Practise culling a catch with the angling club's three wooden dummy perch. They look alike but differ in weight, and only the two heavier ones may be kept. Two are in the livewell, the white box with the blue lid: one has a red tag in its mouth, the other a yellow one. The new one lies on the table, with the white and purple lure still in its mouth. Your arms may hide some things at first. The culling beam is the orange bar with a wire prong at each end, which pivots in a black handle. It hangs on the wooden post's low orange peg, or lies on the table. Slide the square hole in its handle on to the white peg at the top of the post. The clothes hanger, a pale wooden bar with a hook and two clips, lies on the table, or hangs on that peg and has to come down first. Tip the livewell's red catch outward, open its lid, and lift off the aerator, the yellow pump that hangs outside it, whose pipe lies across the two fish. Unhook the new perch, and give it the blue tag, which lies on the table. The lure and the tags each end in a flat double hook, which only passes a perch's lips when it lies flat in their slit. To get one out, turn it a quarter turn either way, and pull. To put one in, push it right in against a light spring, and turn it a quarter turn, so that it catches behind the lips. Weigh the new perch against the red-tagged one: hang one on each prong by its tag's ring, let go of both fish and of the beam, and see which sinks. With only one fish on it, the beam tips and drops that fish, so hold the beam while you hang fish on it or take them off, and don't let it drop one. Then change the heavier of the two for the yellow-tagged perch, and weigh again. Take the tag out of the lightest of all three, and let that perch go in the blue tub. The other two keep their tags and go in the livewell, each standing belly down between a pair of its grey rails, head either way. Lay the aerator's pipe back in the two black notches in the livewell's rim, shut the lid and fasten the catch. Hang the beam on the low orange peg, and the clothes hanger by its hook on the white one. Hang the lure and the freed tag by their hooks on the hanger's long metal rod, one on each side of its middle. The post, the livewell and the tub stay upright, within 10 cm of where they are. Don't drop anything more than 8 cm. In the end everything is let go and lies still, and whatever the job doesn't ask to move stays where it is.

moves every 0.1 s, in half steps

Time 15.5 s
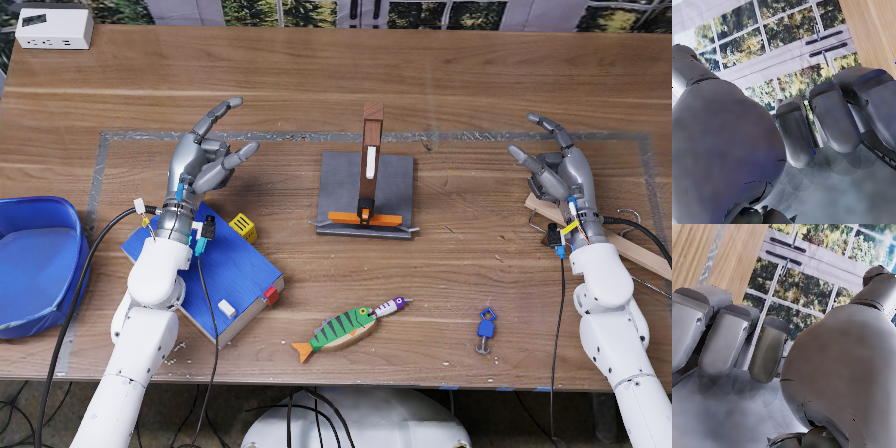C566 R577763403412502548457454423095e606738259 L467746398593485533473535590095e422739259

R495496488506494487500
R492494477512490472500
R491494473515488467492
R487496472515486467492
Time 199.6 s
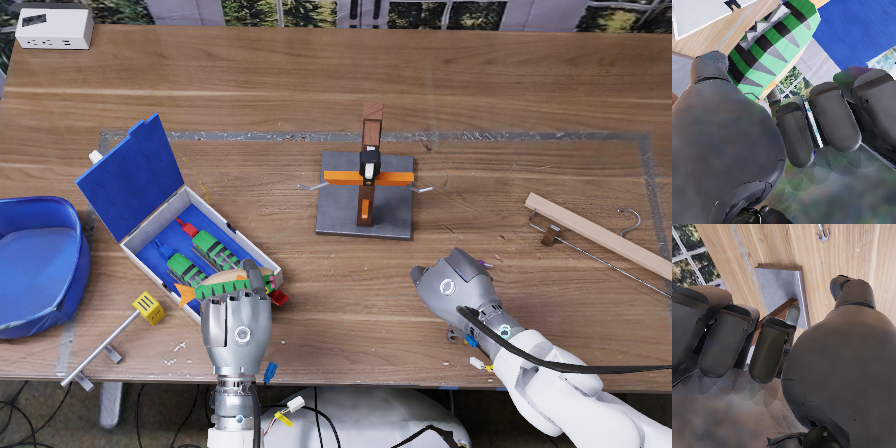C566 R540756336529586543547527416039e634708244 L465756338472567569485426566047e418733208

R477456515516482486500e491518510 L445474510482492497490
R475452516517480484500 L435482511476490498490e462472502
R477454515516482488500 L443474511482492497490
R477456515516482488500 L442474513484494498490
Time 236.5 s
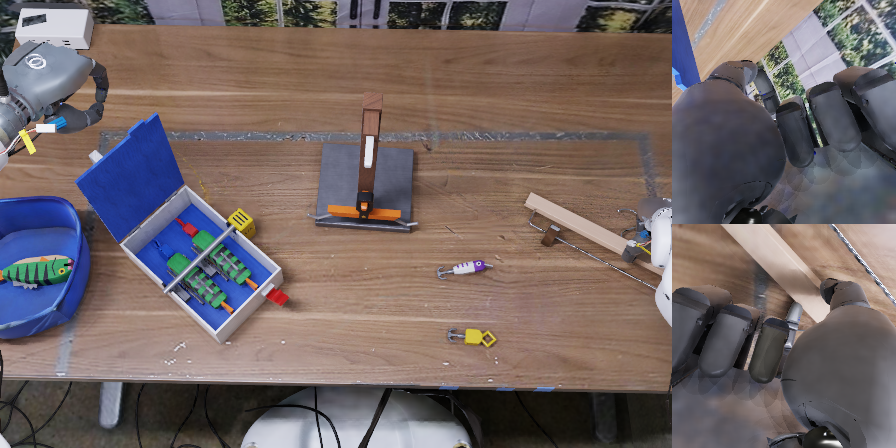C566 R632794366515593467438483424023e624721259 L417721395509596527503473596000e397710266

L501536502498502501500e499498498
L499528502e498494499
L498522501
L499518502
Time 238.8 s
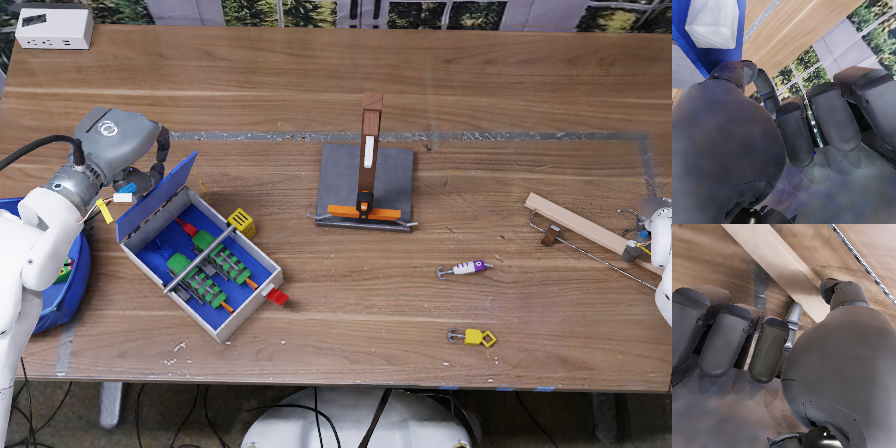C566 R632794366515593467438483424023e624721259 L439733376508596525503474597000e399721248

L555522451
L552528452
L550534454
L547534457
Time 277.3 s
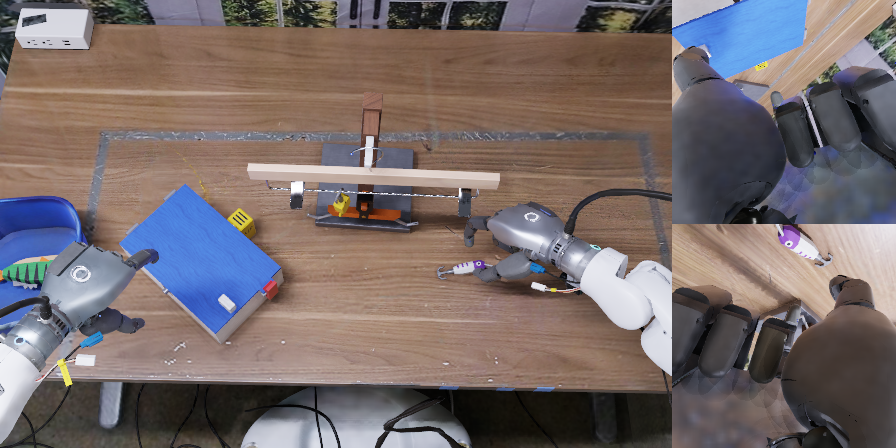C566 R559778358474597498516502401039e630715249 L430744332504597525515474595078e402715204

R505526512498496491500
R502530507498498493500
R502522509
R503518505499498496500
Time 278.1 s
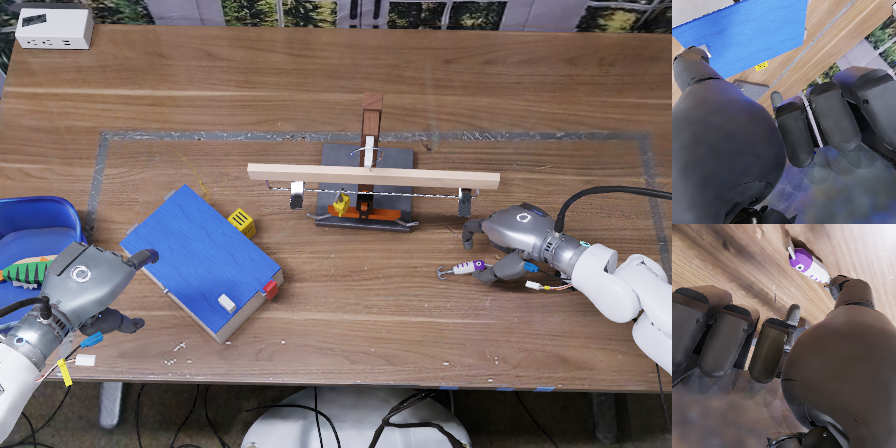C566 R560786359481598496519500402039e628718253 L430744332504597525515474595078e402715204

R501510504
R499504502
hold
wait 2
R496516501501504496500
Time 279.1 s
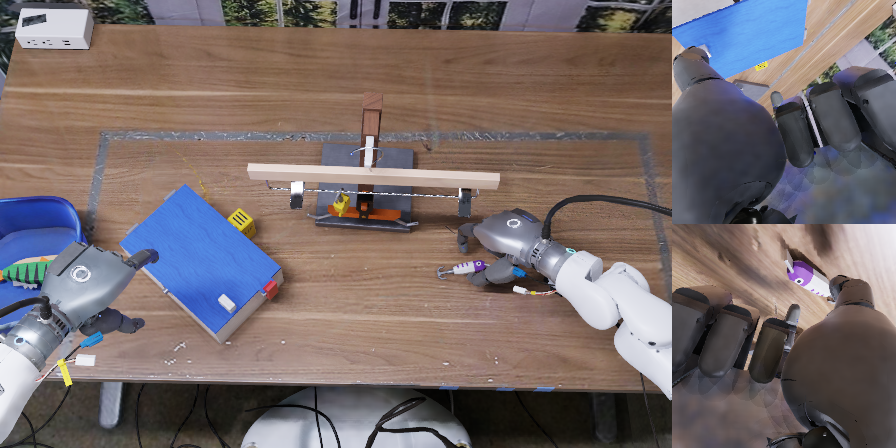C566 R558792360485599498515500401039e626721252 L430744332504597525515474595078e402715204

R497520497
R498512499
R498508499
R498510501
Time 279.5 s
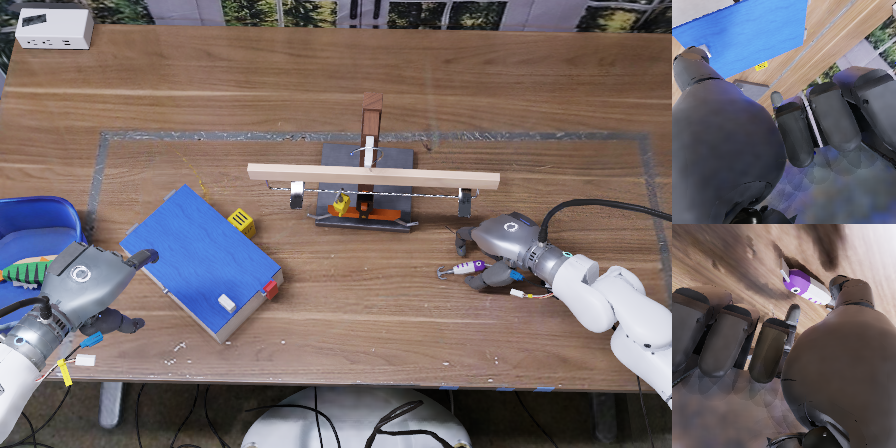C566 R558795360485599498515500401039e625722252 L430744332504597525515474595078e402715204

R498516499
R498512499
R500506500
R499500502501500498460
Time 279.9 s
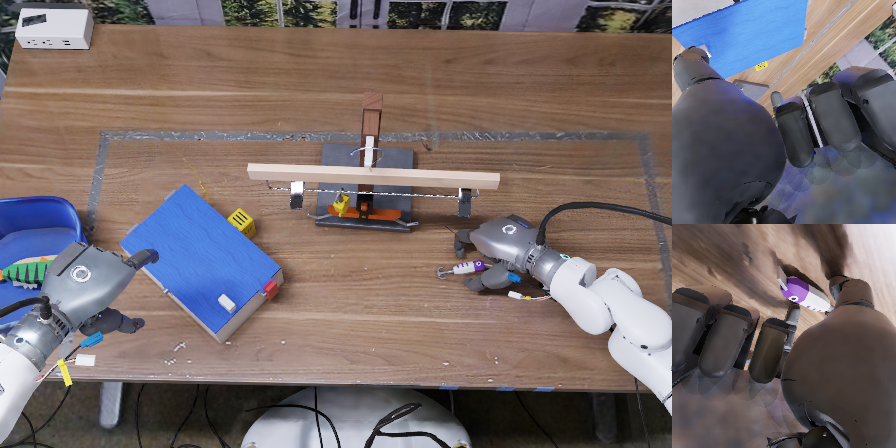C566 R558797360486599498515500401027e624723253 L430744332504597525515474595078e402715204

R500500500501500498460
R498498499500500500488
R498500499500500500488
R498500499500500500488
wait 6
R498462499499500502490
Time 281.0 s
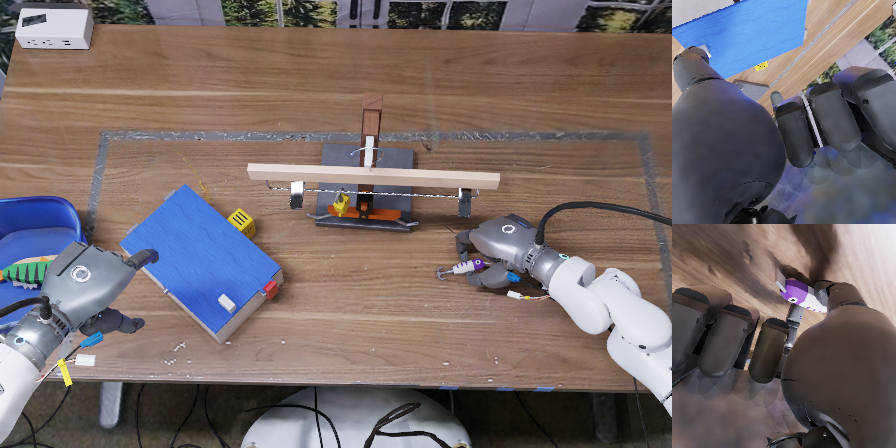C566 R557796359486599497514499401014e625722252 L430744332504597525515474595078e402715204

R496424499501502504490
R487412503506506516490
R476428498509510529490
R472454490507512535490
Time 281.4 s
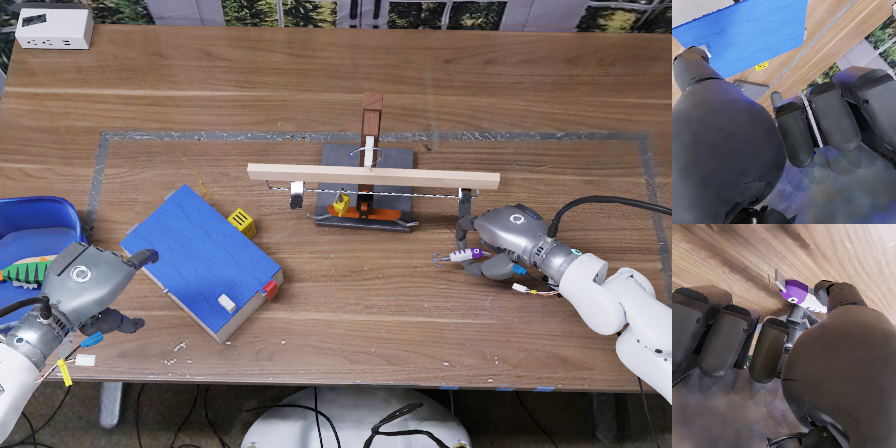C566 R553781359472596503509505401014e627720248 L430744332504597525515474595078e402715204

R474468491507512535490
R471472492507512535490
R471472492507512535490
R473474493507512535490
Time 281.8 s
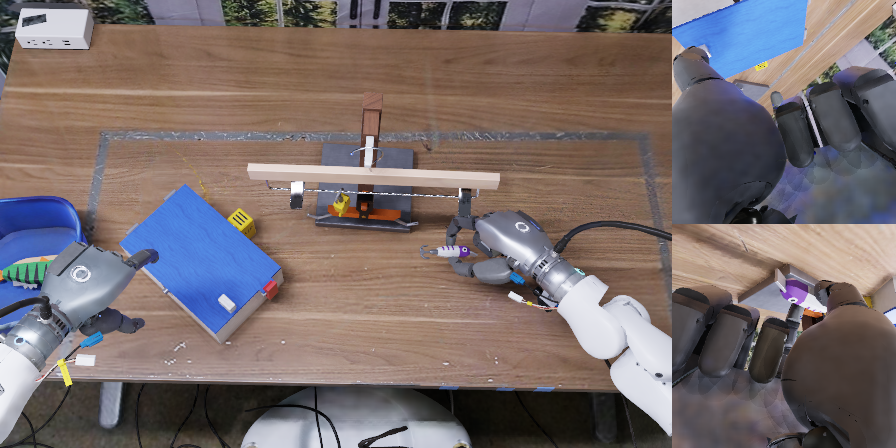C566 R547774358449585511499512401014e625724241 L430744332504597525515474595078e402715204

R473474493507514535490
R473476493507514535490
R469474492506512537490
R471474494506512537490
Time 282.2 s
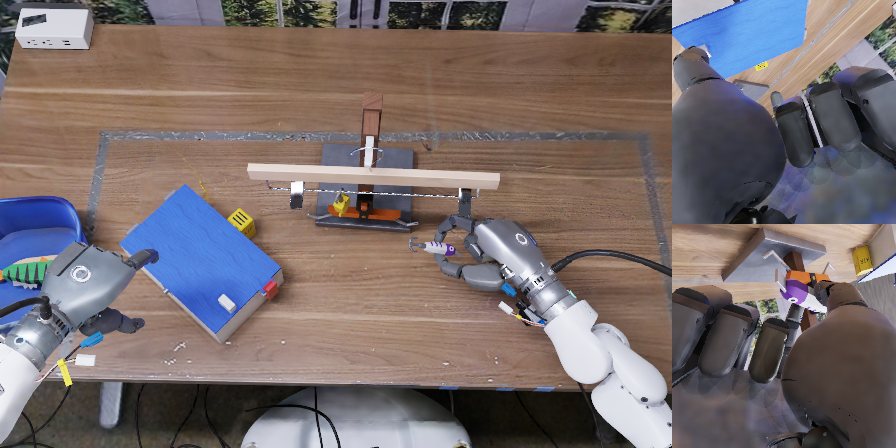C566 R540767357430569521486516402014e619730234 L430744332504597525515474595078e402715204

R471476494507512535490
R469476492505512535490
R469476492505512536490
R469474492506512537490
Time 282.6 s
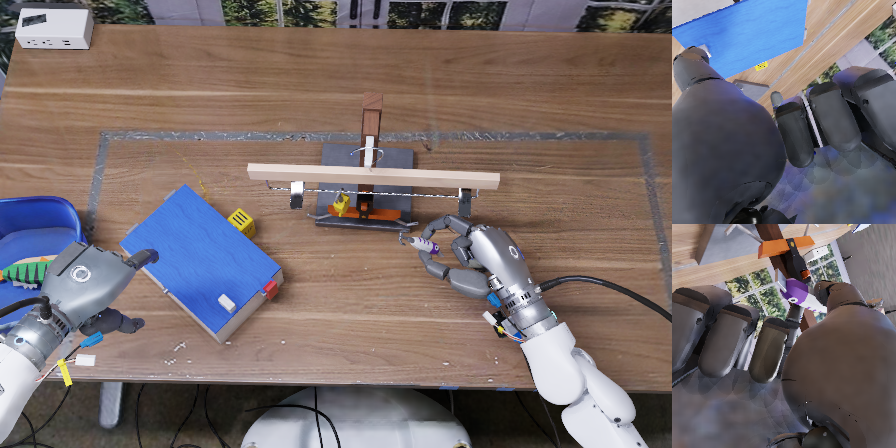C566 R534761356418548531474516405014e611737230 L430744332504597525515474595078e402715204

R469476493507512535490
R467476493507512535490
R467476493507512535490
R466474495507512535490
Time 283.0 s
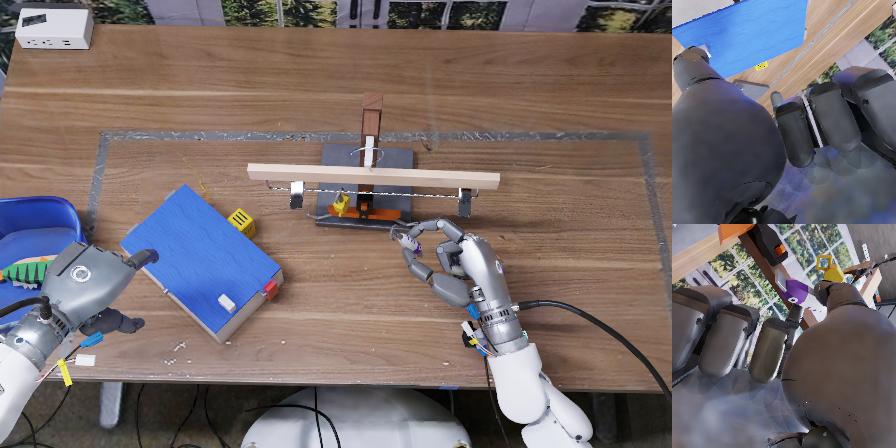C566 R528755355412524541461513409014e600743228 L430744332504597525515474595078e402715204

R466474497507512535490
R466472497507512535490
R466472495507512535490
R466472497509512536490
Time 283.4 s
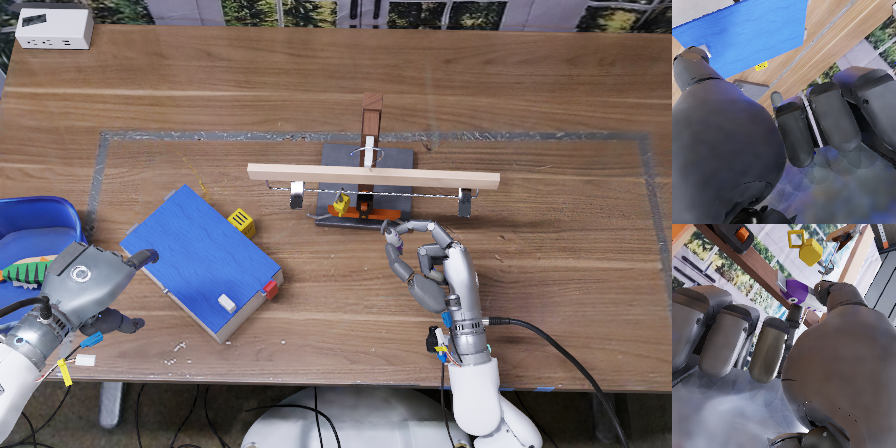C566 R521749353413499549451507413014e587748229 L430744332504597525515474595078e402715204

R465474499509510536490
R482484512504506524490
R501494521501504511490
R514496525500504506490
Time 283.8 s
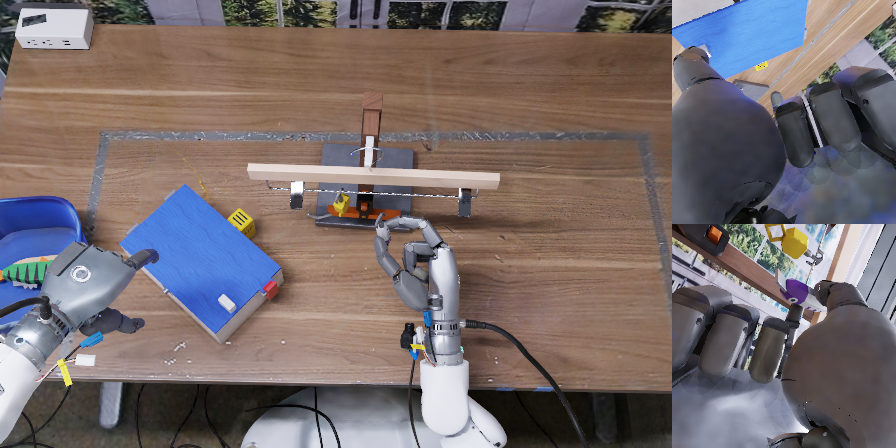C566 R518746355416485553446502416014e579750233 L430744332504597525515474595078e402715204

R511496520
R510496517503502505490
R508496517
R507498519501502504490
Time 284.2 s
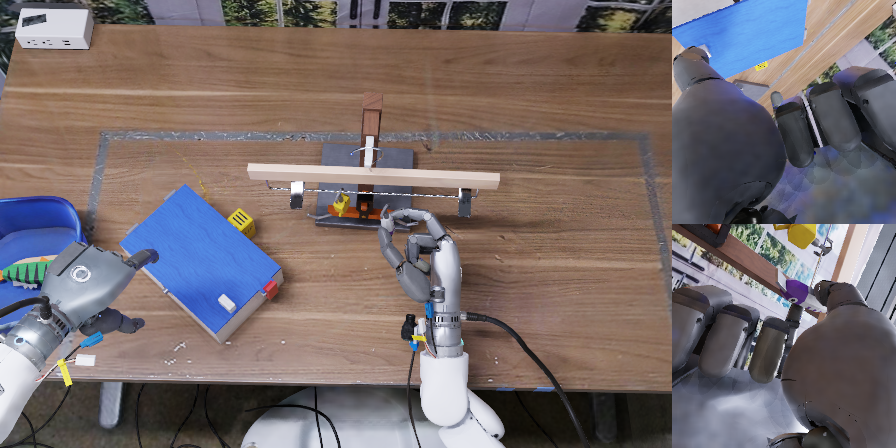C566 R520746359418482554445501416014e578750236 L430744332504597525515474595078e402715204

R508496517
R506498510
R503498505
hold
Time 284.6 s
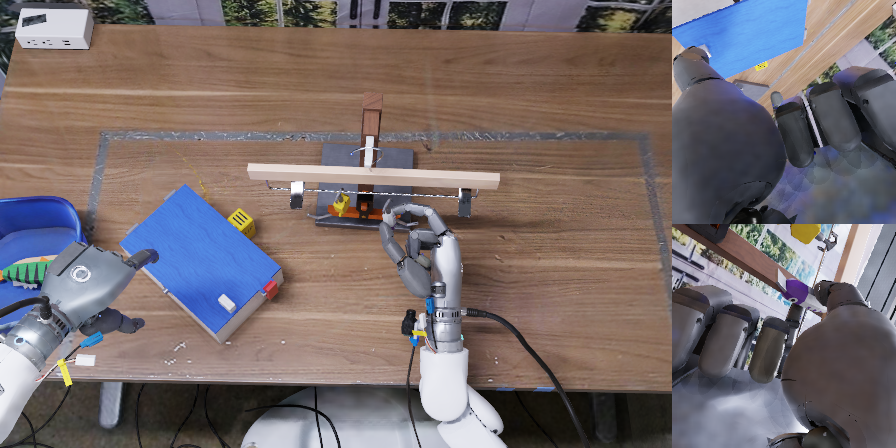C566 R521745360418481554445500416014e577750238 L430744332504597525515474595078e402715204

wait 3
R509504511501500502490
R518508519
R518508524
R516502523
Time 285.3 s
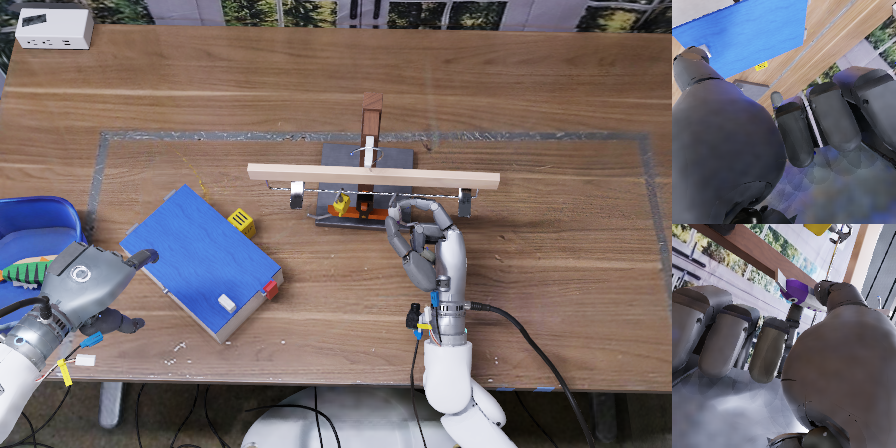C566 R523746363418480554445500416014e577750241 L430744332504597525515474595078e402715204

R515504521
R514506518
R508512508
R506514502
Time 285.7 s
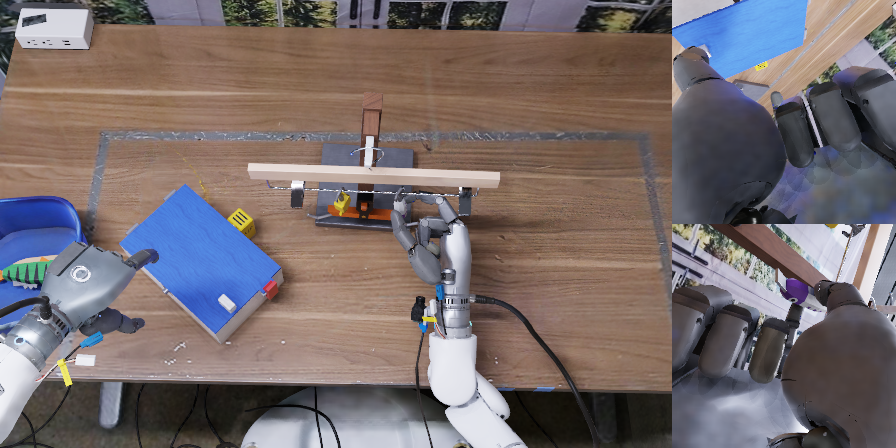C566 R525748366418480554445500416014e577750244 L430744332504597525515474595078e402715204

R502514499
R499512498
R497512495
R499514496
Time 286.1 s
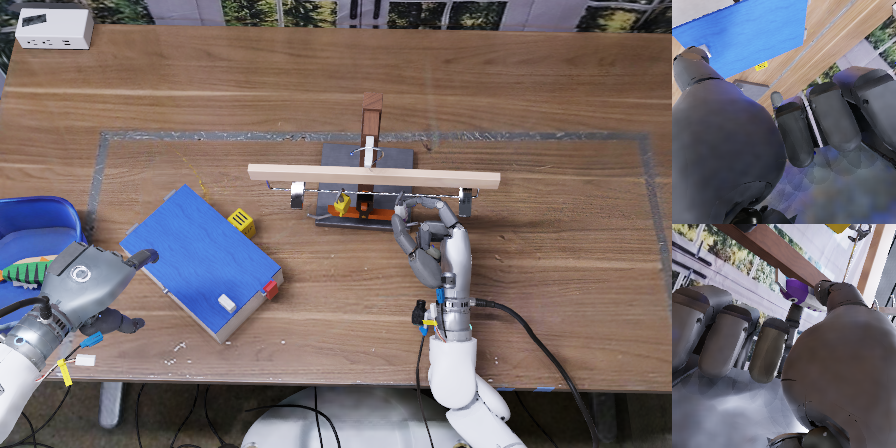C566 R525750365418480554445500416014e577750245 L430744332504597525515474595078e402715204

R499508498
R498504501
hold
hold
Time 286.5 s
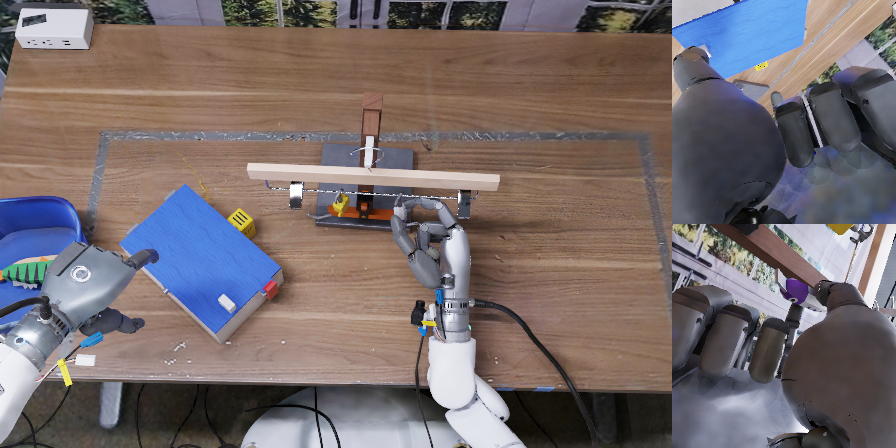C566 R525751365418480554445501416014e576750246 L430744332504597525515474595078e402715204

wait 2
R501502498500498500525
R501502498500498500525
R502502501500500500519
hold
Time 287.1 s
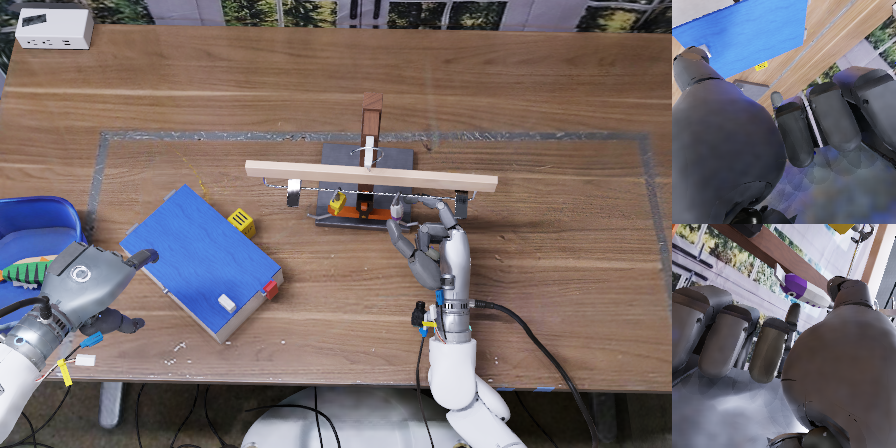C566 R525751365418480553446500416035e577750246 L430744332504597525515474595078e402715204

hold
hold
hold
R518496486
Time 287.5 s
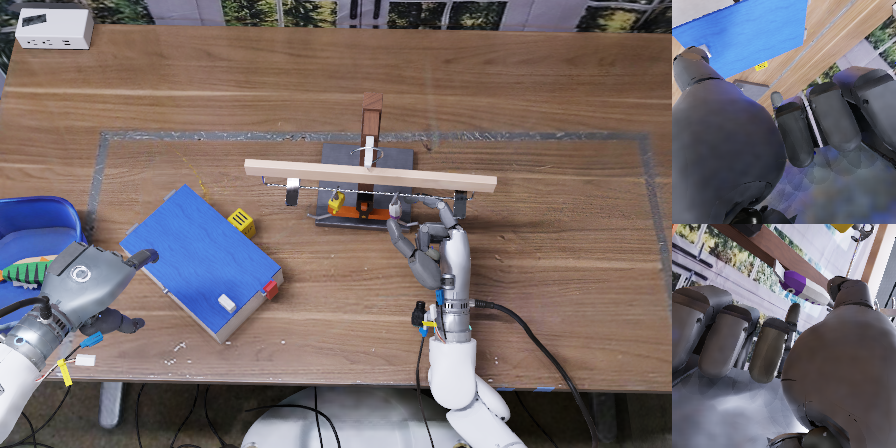C566 R526751365418479553446501416035e577750245 L430744332504597525515474595078e402715204

R538496475
R538496450
R522492434
R508496448
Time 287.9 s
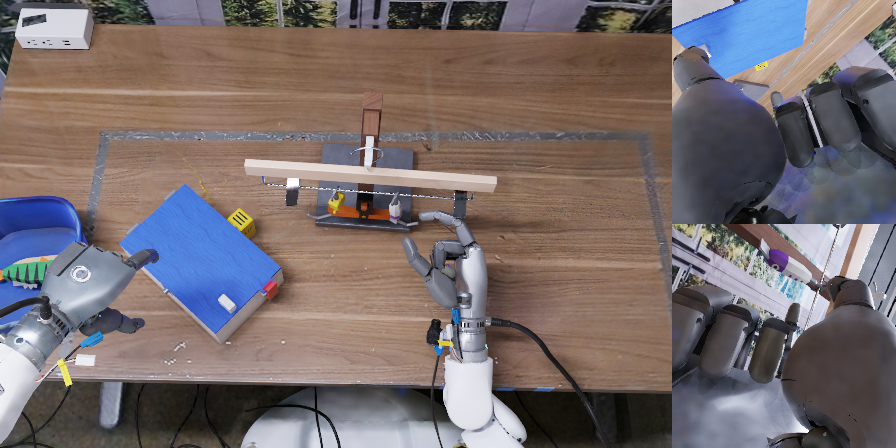C566 R531749356418479553446501416035e582749236 L430744332504597525515474595078e402715204

R522488456498500499524
R535476454498500499524
R539474448500500500513
R535480462500500500522
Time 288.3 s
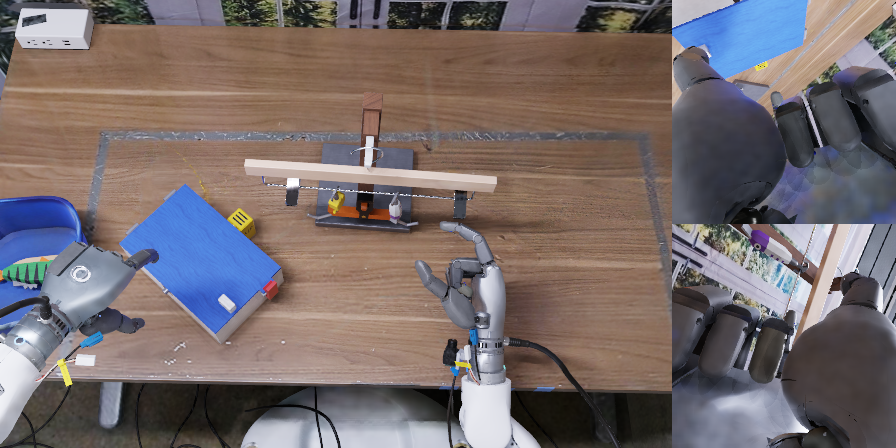C566 R537745347418479553446501416063e588747226 L430744332504597525515474595078e402715204

R535482478498500499521
R531484486498500499511
R525486486
R520492489
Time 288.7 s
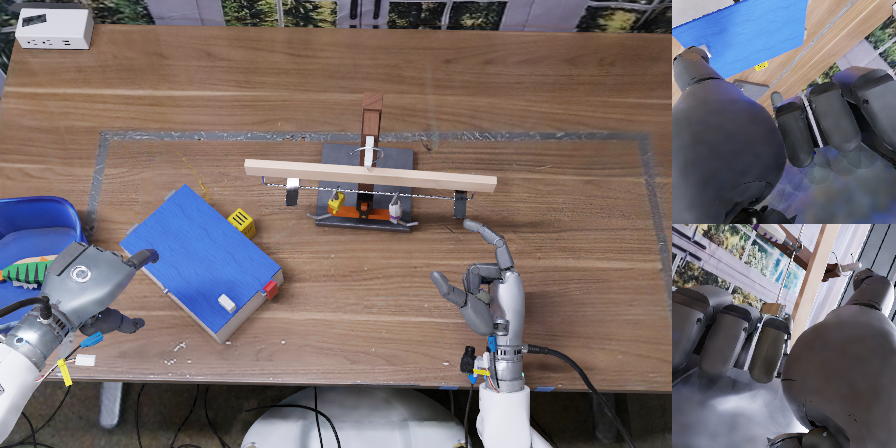C566 R542742344418480553446500416078e593745222 L430744332504597525515474595078e402715204

R517494492
R514494494
R514492494
R514494494
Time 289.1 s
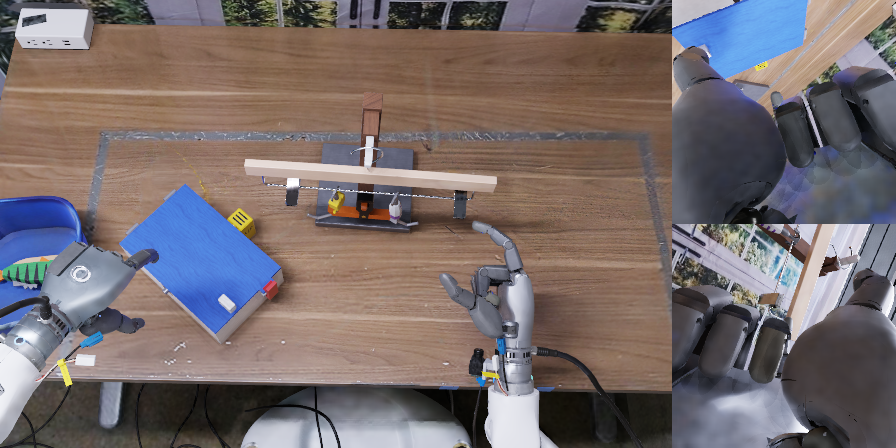C566 R545740343418480553446500416078e595744220 L430744332504597525515474595078e402715204

R514494494
R509496496
R502498499
hold
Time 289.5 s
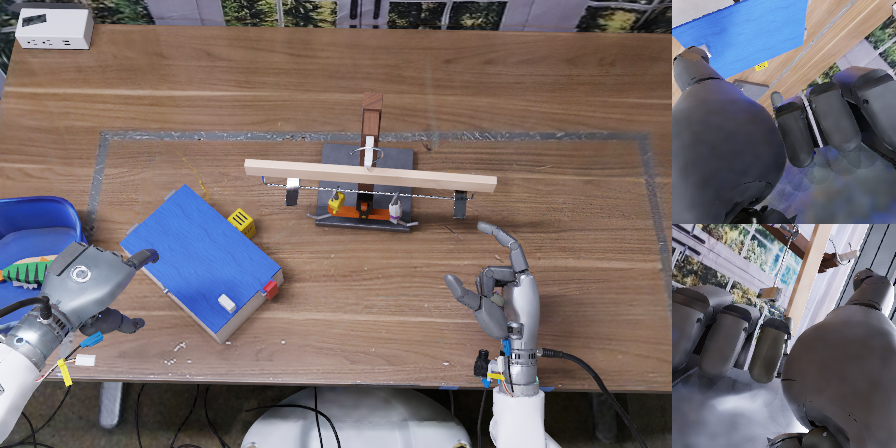C566 R546740343418480553446500416078e596743219 L430744332504597525515474595078e402715204

hold
hold
hold
hold
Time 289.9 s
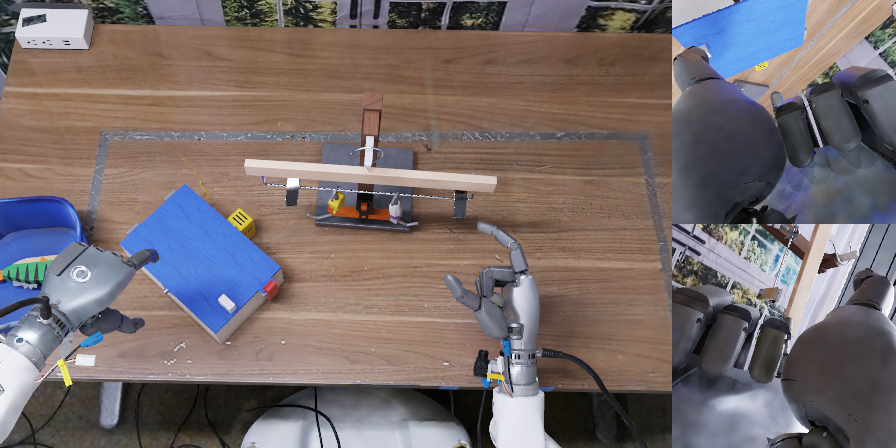C566 R546740342418480553446500416078e596743219 L430744332504597525515474595078e402715204

hold
hold
hold
hold
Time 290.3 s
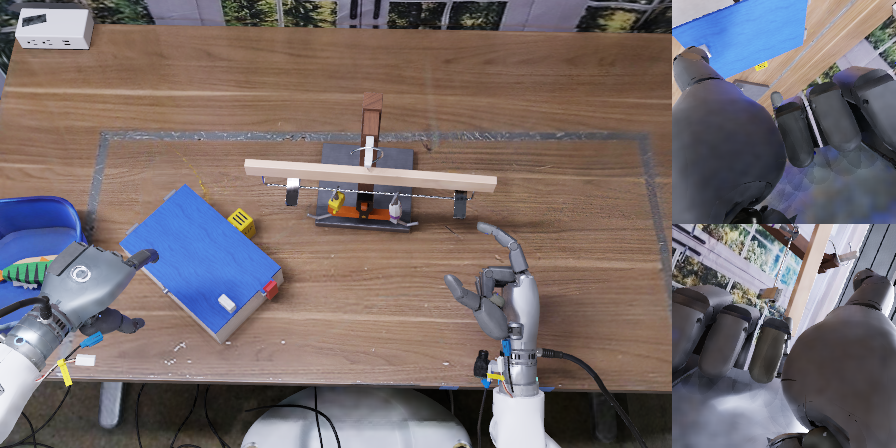C566 R546740342418480553446500416078e596743219 L430744332504597525515474595078e402715204

hold
hold
hold
hold
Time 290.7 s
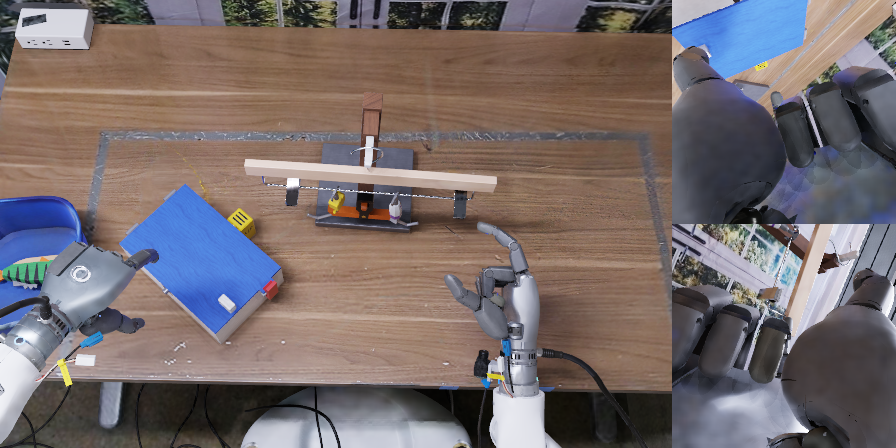C566 R546740342418480553446500416078e596743219 L430744332504597525515474595078e402715204

done
